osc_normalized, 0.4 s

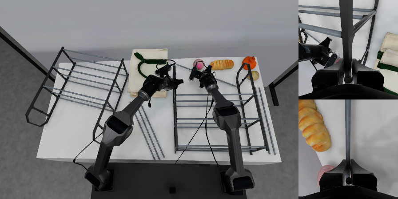R 621 -257 27, 58 -18 -79, -72 34 -61, 7. L 477 -54 179, 35 -45 -82, 2 88 -47, 13. Camera 18 7 1084, 38 8 -92, 2 -100 -8

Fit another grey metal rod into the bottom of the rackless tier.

[-0.026, -0.007, 0.000, 0.038, -0.015, 0.018, 1.00, 0.000, 0.000, 0.000, 0.000, 0.000, 0.000, 1.00]
